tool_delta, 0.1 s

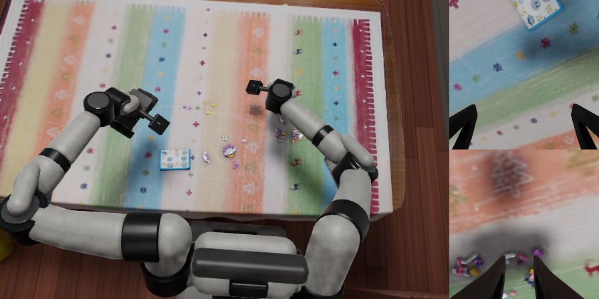R 176 1176 505, 1 100 -1, 37 0 93, 26. L -246 1037 406, 0 100 0, -53 0 -85, 89. Camera 1221, 0 96 29, 100 0 0

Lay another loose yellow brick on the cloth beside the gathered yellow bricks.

R478510499500501512501 L500500500500500500501
